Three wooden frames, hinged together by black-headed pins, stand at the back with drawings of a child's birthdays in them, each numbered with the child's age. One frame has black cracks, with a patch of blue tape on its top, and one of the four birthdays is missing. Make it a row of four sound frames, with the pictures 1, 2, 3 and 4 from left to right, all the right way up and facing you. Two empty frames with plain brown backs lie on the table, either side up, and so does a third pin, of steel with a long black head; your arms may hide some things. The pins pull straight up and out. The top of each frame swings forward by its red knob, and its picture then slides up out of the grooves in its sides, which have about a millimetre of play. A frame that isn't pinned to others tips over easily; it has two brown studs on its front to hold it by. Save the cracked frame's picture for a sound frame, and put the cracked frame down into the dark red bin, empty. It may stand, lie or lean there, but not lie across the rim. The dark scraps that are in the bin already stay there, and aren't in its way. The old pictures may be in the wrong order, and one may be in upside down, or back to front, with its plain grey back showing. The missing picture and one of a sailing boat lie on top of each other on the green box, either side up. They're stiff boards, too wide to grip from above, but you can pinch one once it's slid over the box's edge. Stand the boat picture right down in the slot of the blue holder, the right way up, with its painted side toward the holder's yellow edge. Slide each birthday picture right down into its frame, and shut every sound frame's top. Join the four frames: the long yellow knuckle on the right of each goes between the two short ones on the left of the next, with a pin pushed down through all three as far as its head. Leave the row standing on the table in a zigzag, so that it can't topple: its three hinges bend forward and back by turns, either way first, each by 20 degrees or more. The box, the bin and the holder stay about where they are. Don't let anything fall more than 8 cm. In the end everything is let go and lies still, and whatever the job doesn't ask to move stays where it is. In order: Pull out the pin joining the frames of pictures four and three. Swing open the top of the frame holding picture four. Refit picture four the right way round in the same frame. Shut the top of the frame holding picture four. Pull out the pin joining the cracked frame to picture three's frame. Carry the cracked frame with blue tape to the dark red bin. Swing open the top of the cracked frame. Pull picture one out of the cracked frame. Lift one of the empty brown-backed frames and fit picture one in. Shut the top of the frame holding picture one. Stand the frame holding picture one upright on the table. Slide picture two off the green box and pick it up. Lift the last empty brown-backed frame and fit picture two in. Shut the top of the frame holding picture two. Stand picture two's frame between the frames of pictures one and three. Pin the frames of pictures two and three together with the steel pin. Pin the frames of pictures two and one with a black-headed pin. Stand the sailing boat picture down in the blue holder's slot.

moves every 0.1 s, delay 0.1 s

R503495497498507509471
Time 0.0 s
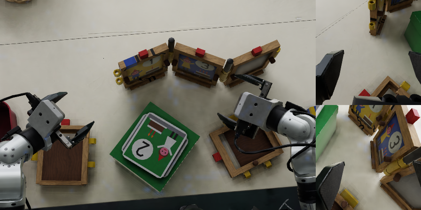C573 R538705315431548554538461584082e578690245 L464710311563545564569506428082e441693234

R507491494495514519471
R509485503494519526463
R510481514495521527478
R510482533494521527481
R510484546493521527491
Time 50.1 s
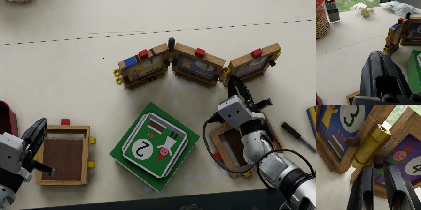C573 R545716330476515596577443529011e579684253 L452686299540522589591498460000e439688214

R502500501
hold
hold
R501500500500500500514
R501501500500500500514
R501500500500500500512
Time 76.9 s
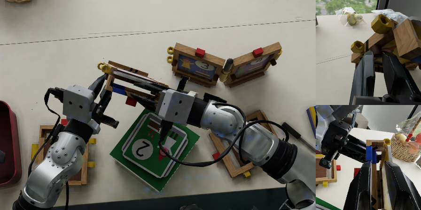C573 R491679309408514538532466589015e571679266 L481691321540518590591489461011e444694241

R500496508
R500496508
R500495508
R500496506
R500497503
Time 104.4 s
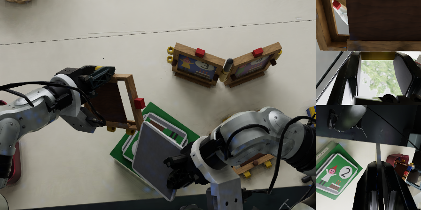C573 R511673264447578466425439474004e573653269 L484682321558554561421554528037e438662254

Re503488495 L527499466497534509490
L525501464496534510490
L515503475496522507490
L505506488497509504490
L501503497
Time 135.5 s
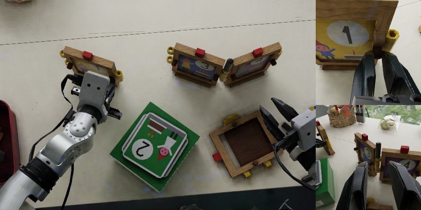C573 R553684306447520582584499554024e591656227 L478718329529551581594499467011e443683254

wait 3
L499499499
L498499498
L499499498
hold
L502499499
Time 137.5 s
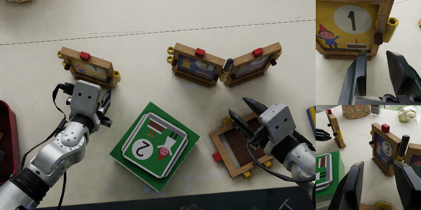C573 R538694307436528572575503566034e590665237 L474717322530551580595494469024e439681248

R448533488479483490500 L504485472495496468500
R448530489480483491500 L503485474496496467500
R452527489481484491500 L501485475496496467500
R457525491482486492500 L501485475496496467500
R467521492485489493500 L500485475495496467495
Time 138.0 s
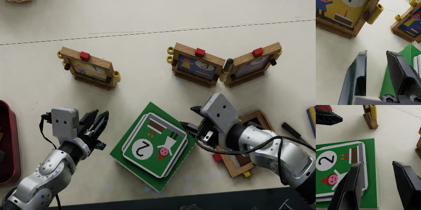C573 R513705303426552542556515581035e583676253 L475714307547539579581446479024e433680232

R475516494488491494500 L500486474495496467495e498502468
R488510496494495496500 L500488473495496467500e501506466
R494504497498497498500 L502488472495496467500
R498500498 L506490469495496468500
R498499499 L509493465494496468500
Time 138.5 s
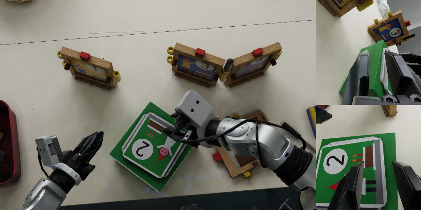C573 R508709301426560531552521583035e577678261 L476712296554521581551415489020e434681219

R498498500 L517497457494496468500
R498498500 L523501450494498469500
R498498500 L535507444495499472500e534510452
R498498501 L543513440495500475500e541509452
R498498501 L535509457497502485500
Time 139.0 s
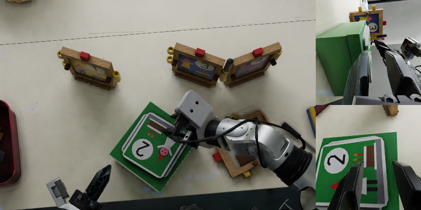C573 R507710301426560530551521583035e577678261 L484712277551501586507400497020e444686201

R499498500 L521506476497505494500
L511501489498504498500
L508502492498502498500
L507501493498502498500
L507501493498502497500
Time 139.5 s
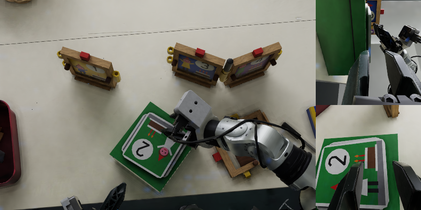C573 R507709301426560530551520584035e577678261 L490714271552497585500400497020e450687195

L505501494498501498500
L503500496
L502500498
hold
hold
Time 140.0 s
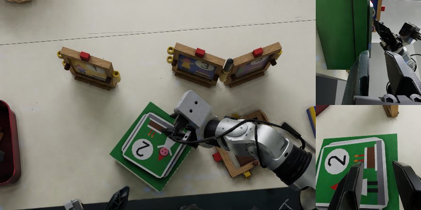C573 R507709301426560531551520584035e577678261 L492714269553498585498400498020e451687194

hold
hold
R500504500 L503500504
R499507499 L505500508
R499511499 L507499512
R499513497 L508499512
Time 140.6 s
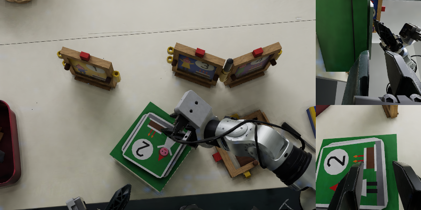C573 R507710301426559531551520584035e577678261 L493714271553498585498400498020e451689195

R500509498 L508499512
R500505498 L508499511
R496503494 L506499507e509509501
R493503489 L503500503e509506498
R490503485
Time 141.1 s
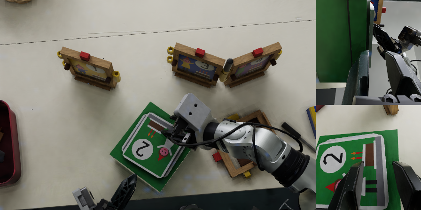C573 R507712300426559532551519584035e576679260 L495714276552498585498400498020e453693197

R489502483
R490502484
R491502485
R493502487
R495502491
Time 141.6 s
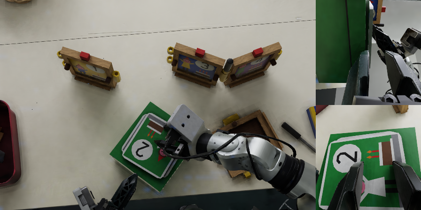C573 R503712295426559532551519584035e576681259 L496714276553498585498400498020e455693197

R495502492 Le507502497
R495502491 Le508503497
R494503489
R494503489
R495503492
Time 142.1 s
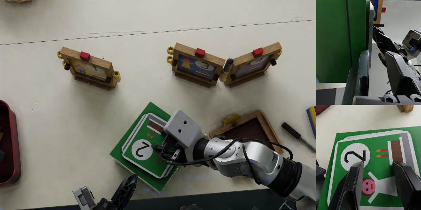C573 R502712292426559532551519584035e576682259 L495714276553498585499400498020e456694196

R497503494
R499503495
R499503495
R499503496
R499504496
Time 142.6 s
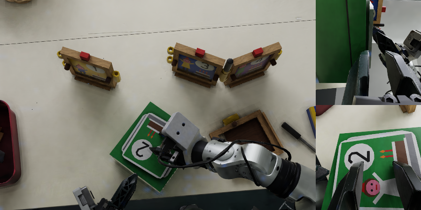C573 R501712292426559532551519584035e576682259 L496714276553498585498400498020e457694196

R499503497
R499502498
R499502498
R500502498
R500502498
R500502498
R500502498
R500501499
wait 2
R504490505
R508478511
R516484524499501500500
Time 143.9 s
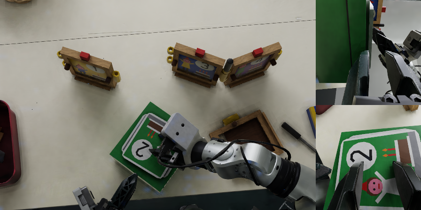C573 R502711291426561529550521584035e576682259 L496714276553498585498400498020e457694196

R520492537501502502500
R516499531502502502500
R510497521504503501500
R503493511505502501500
R502492509505502501500
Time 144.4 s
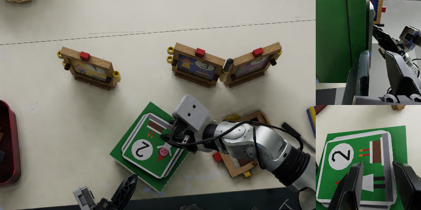C573 R506711298426561527550524583035e576678261 L496714276553498585498400498020e457694196

R501492509504502501500
R501492508504501501500
R501493507504501501500
R500494506503501501500
R500496504
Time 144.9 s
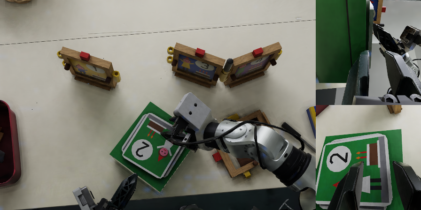C573 R507710299426560529551522583035e577678261 L496714276553498585498400498020e457694196

R500498501
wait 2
R500504500
R499507500 L500500499
R499511500
R499514497
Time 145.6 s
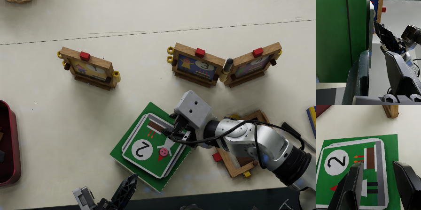C573 R507710301425559531551521583035e576678261 L495714275553498585498400498020e457694196

R500511497
R500507498
R496504493
R493504488
R491503484 Le507502497
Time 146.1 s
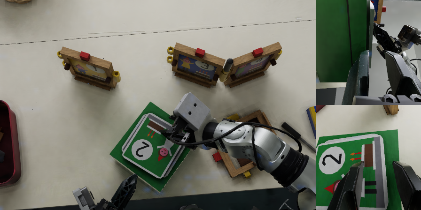C573 R506712300426559532552520583035e576680260 L495714275553498585498400498020e457694196

R490503482 Le508502497
R491502483
R491502485
R492502487
R495502490
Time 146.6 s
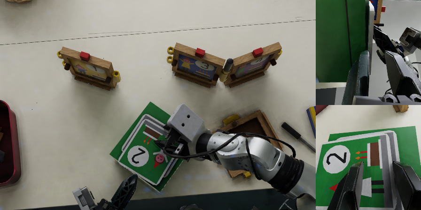C573 R503712295427559533552519583035e576681259 L496714275553497585498400498020e458694195

R494502488498498500500
R493502486497497501500
R491503484496497501500
R493504487497499501500
R496504490 Le506501498
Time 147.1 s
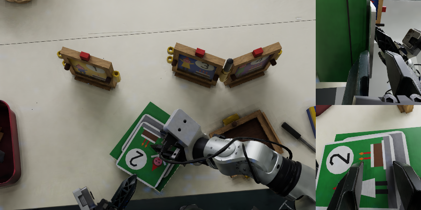C573 R502712293426559532552519583035e576682259 L496714275553498585498400498020e459694195

R498504492 Le506501498
R498504493
R499504494
R499504494
R499504494
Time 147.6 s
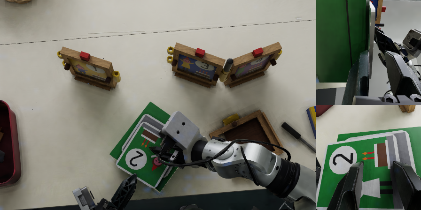C573 R501712292426559532552520583035e575683259 L496714275553498585498400498020e460695195

R499504495
R500504496
R500504497
R500504497
R502494500
R504484503
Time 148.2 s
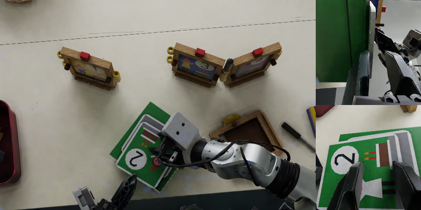C573 R501712291425559531551521583035e576683259 L496714275553498585498400498020e460695195

R509487510
R511490521502502501500
R508495519503502502500
R505494516504502501500
R502492511504502501500
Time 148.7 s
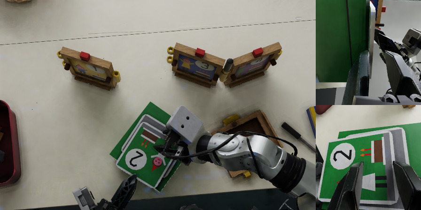C573 R503711292425561527550524583035e576680260 L496714275553498585498400498020e460695195

R502493510504502501500
R502493510504502500500
R502493510504502500500
R501494508503502501500
R500496504
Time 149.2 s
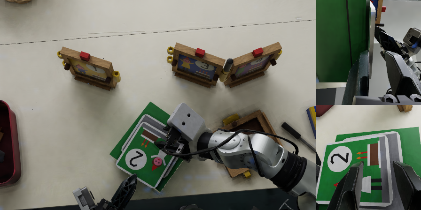C573 R504710294425560529550523583035e576680260 L496714275553498585498400498020e460695195

R500497503
hold
hold
hold
R500504500 L500500500499499500500
R499509499
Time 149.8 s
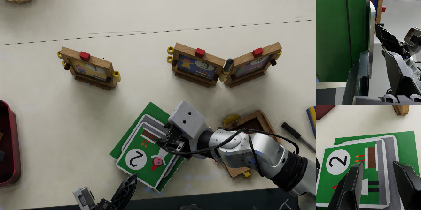C573 R504709295425559530551522583035e576680260 L496714275553498585498400498020e460695195

R499513499
R499514498500499499500
R499510499
R499506498
R496503494
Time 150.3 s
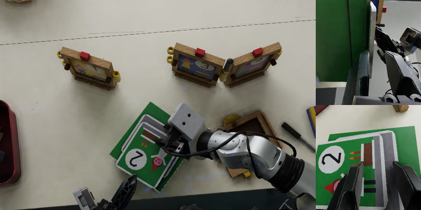C573 R504713296426559531551521583035e576681259 L496714275553498585498400499020e460694195

R495503491
R493502489
R493502488
R493502488 Le506502499
R493502488 Le506502498
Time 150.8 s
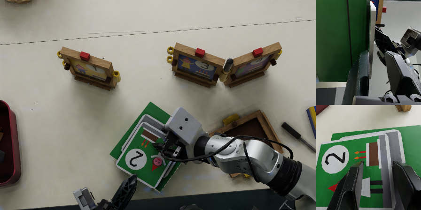C573 R502713294426559532552520583035e576682259 L496714275552498585498400499020e461695195

R494502489
R495502491
R497503493
R498503494
R498503494
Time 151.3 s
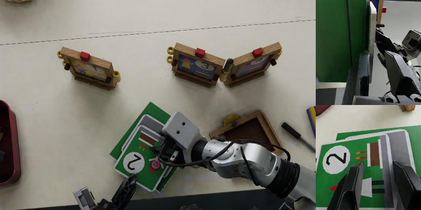C573 R501713292426559532552520583035e575683259 L496714275553498585499400499020e462695194

R498503495
R499503496
R499502498
R499501498
R500501498
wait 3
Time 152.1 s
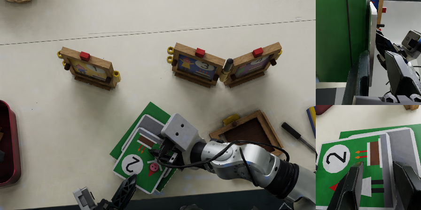C573 R501713291425559531551521584035e575683259 L496714275552498585498400499020e462695194

hold
R503491504 L499503500501499500494
R506483508 L499506499501499500494
R506480510 L499506499
R504478512 L500503499
R503481510
R504482511
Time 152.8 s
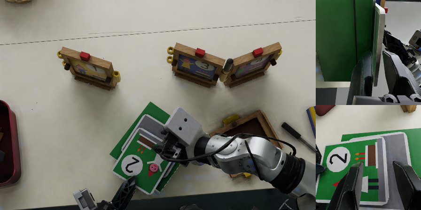C573 R503708292426561528550522584035e576679260 L495715275552498585499400498014e463695194

R503484510
R502485509
R502486509
R503486510502502501500
R503486510502502501500
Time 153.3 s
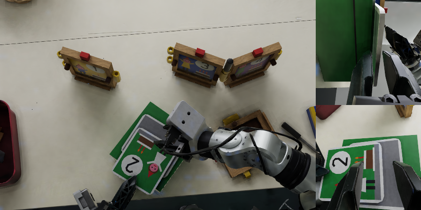C573 R504704294426561528550522584035e576677262 L495715275552498585498400498014e463695194

R502488508502502501500
R501491508502502501500 L500500501500500500486
R500492507503501502500 L500500501500500500486e505502500
R500492507503501502500
R500492507503501501500
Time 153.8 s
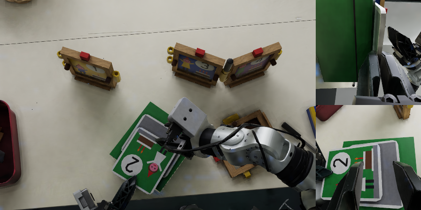C573 R504702294425561528550523584035e577676262 L495715275551497586498400498004e463695194

R500493507503502501500
R501495506502502501500
R500497503
R500499502
hold
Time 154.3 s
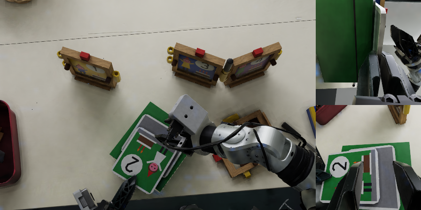C573 R504701296425559530551522583035e577675262 L495715275552498586499400498004e464695194

hold
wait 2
R522505503500493490500 L498490497
R543510506501485481500 L495480493
R561518509501481473493 L496481494
R564525508499480471493 L498488498
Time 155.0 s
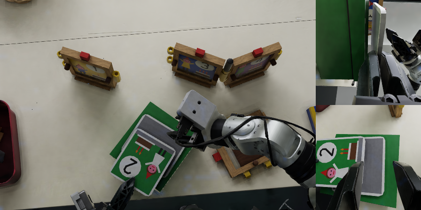C573 R515703298432570522541512590033e579670262 L494711273552498586499400499004e463694193

R567533508499480470493 L500496501
R568537509500480470500
R568544509500480470500
R568546510501480470500 L500498500
R546532506501486480500
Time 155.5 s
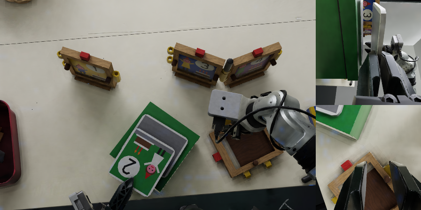C573 R539717302458590508518500598027e580664262 L494711274551498586499400498004e463693192

R524515503501493490500
R508503500500498497500
R504501500
R503501500
R503500501
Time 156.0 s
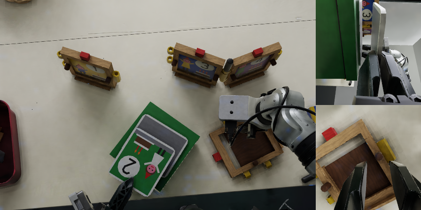C573 R548723303468595505508497600027e580664262 L494710274552498586498400498004e463693192

R502500501
hold
hold
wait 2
R498505501
R497510502
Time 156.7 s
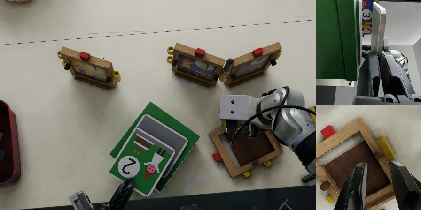C573 R548723303469595505509497600027e579665263 L494710274552498586498400498004e463693192

R496512501
R497512500500500499500
R498511500
R498509499
R499509499
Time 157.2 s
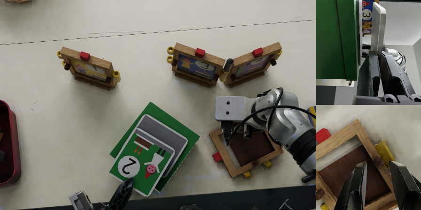C573 R547727304470595506508496600027e578667264 L494710274552498586498400498004e463693192

R498509499
R497509499
R498506499
R499504498
R499503498499499500473
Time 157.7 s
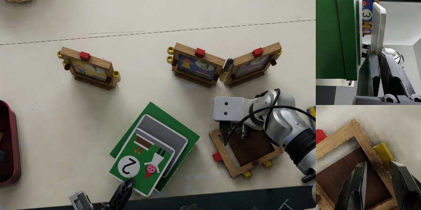C573 R547729304470595506509496600027e577668264 L494710274552498586498400498004e463693192

R499503498499499500473
R499503498499500500486
R499502498499500500489
R499502498499500500489
R500502498499500500489
R500502498
R499502498
R499502498
R500502498
R500502498
R500502499
R500502498
R499502498
R499502499500500500514
R500503500500501500508
